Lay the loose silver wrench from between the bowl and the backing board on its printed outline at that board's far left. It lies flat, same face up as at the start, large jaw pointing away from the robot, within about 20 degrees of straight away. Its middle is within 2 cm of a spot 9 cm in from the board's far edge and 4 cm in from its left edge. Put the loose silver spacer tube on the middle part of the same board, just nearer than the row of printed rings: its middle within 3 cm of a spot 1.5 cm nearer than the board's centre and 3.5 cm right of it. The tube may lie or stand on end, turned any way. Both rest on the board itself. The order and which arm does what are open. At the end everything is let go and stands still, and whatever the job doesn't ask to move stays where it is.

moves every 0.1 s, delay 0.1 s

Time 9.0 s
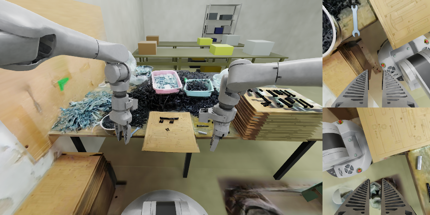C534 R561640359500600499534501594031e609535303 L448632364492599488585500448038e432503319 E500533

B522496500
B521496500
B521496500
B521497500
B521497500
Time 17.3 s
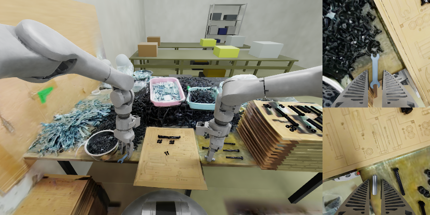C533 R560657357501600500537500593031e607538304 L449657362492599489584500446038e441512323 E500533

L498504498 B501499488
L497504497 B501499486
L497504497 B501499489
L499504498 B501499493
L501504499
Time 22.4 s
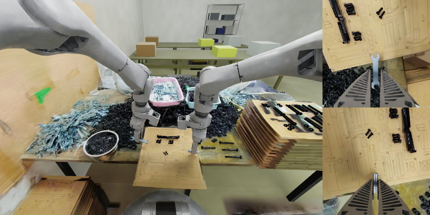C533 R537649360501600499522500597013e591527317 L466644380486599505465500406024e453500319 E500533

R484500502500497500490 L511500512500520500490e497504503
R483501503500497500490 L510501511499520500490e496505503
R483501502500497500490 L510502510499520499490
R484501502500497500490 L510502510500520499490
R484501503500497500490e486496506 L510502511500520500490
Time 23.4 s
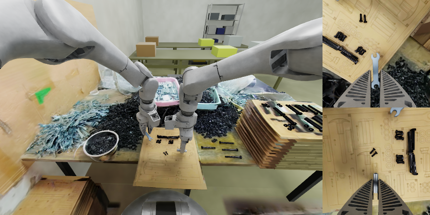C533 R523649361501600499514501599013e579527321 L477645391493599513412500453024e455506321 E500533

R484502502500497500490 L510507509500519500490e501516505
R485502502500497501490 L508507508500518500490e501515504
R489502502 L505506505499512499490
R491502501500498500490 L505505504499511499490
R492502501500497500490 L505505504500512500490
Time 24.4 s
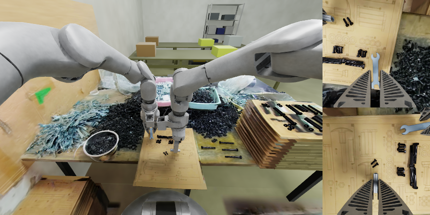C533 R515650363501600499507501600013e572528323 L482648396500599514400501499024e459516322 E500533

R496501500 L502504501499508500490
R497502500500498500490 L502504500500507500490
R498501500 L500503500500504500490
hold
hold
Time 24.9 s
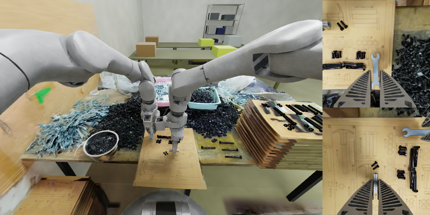C533 R514650362501600499506501600013e571529323 L483648397502599514400501507024e461518322 E500533

hold
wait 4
R504504500 L500505500
R507507500 L500508500500501500490
R508508500 L500509500
R506507499 L500507500
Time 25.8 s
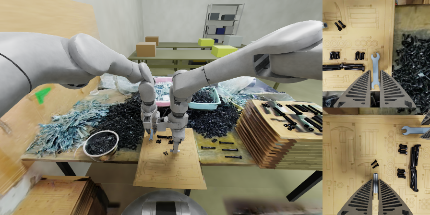C533 R516652363501600499505501600013e572529323 L483651396502599514400501508024e461520322 E500533

R505506499 L500506500
R504506499 L500506501
R504506499 L500506502
R504506499 L500505502501501500490
R503504500 L500503503
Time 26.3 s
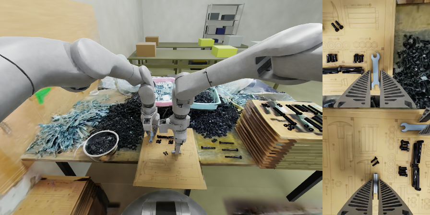C533 R518654362501600499505501600013e574530323 L482654396502599514400500509024e461522322 E500533

R502505500 L501503502
R501506500 L501504502
R501505500 L500503502
R501503500 L500501503
L500500502
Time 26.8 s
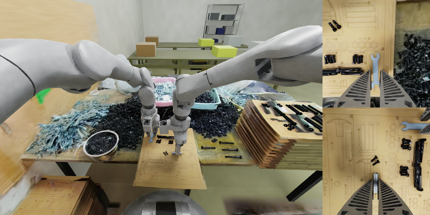C533 R519655362501600499505501600013e574531323 L482655396502599514400501509024e461522322 E500533

hold
hold
L500500503
L500500502
hold
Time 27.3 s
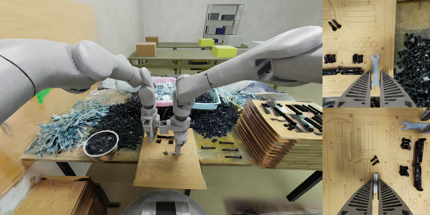C533 R519656362501600499505501600013e574531322 L483655396502599514400501509024e461522322 E500533

hold
hold
hold
R500500500500501500514 L499500501500500500514
R500500500500501500513 L499500501500500500510
R500490500500500500512 L499490500500500500509
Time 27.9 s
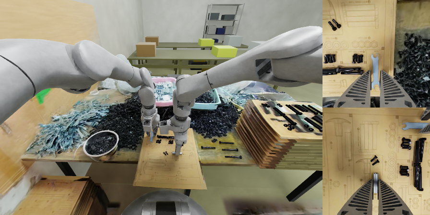C533 R519656362501600499506500600023e575529322 L482654396502599514400500509032e460519322 E500533

R498480500 L499481500
R504460502 L500462496
R509447503 L502449490
R507462505 L502462495
R502484505 L501484501
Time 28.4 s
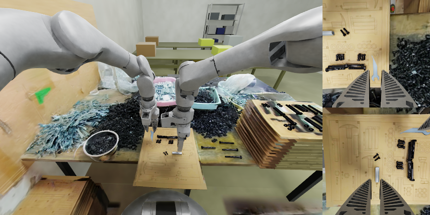C533 R521641362501600499505501600024e577522321 L482639394501599514400500509032e458510321 E500533

R500496501 L502498500
R500497501 L502500499
R500498501 L502500499
R499499501 L502500499
R499499500
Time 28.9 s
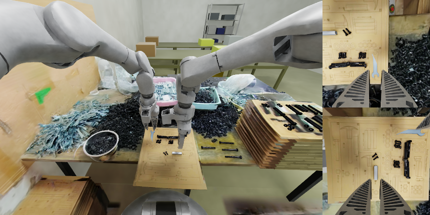C533 R521640362501600499505501600024e578520321 L482639394502599514400500509032e457507320 E500533

hold
hold
hold
hold
hold
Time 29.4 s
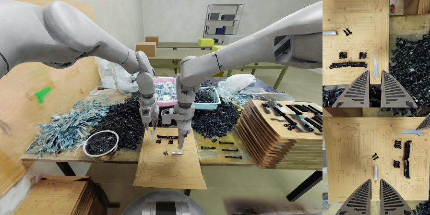C533 R521640362501600499506501600024e578520321 L482639394502599514400500509032e457507320 E500533

hold
hold
hold
hold
hold
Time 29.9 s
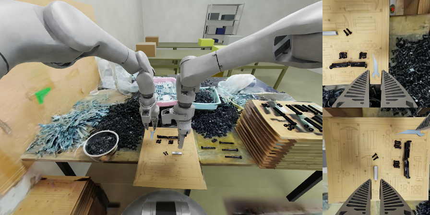C533 R521640362501600499506500600024e578520321 L482639394502599514400500509032e457507320 E500533

hold
hold
hold
hold
hold
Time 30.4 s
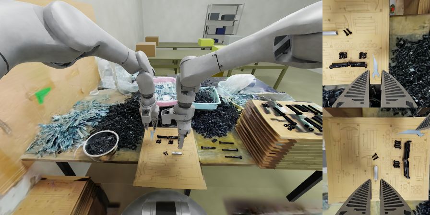C533 R521640362501600499506500600024e578520321 L482639394502599514400500509032e457507320 E500533

done
